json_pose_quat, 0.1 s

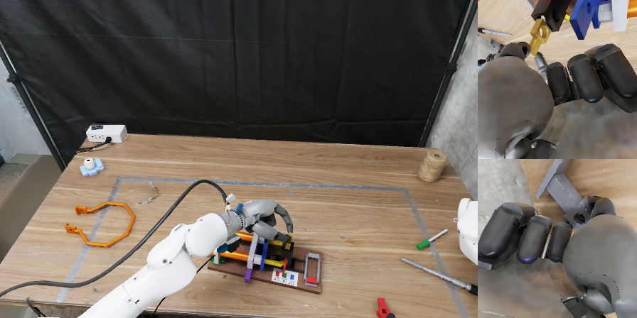R 496 -632 13, -41 -28 -87, -56 83 0, 32, tips -73 -142 230, -71 -184 231, -31 -138 134, -12 -143 127, 7 -146 125. L 433 -70 148, -19 -66 -72, 98 -13 -15, 10, tips -47 161 216, -49 180 218, -18 147 127, 0 152 117, 17 159 112. Camera -65 50 836, 75 2 -66, 4 -100 1
{"right": {"position": [0.496, -0.632, 0.013], "rotation": [0.247, 0.283, -0.924, 0.074], "gripper": 0.032, "thumb": [-0.073, -0.142, 0.230], "index": [-0.071, -0.184, 0.231], "middle": [-0.031, -0.138, 0.134], "ring": [-0.012, -0.143, 0.127], "little": [0.007, -0.146, 0.125]}, "left": {"position": [0.433, -0.070, 0.148], "rotation": [0.190, 0.680, 0.632, -0.320], "gripper": 0.010, "thumb": [-0.047, 0.161, 0.216], "index": [-0.049, 0.180, 0.218], "middle": [-0.018, 0.147, 0.127], "ring": [0.000, 0.152, 0.117], "little": [0.017, 0.159, 0.112]}}

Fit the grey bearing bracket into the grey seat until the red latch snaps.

{"right": {"position": [0.497, -0.632, 0.013], "rotation": [0.248, 0.283, -0.924, 0.074], "gripper": 0.018}, "left": {"position": [0.433, -0.071, 0.144], "rotation": [0.189, 0.679, 0.632, -0.321], "gripper": 0.000, "ring": [0.000, 0.153, 0.117]}}
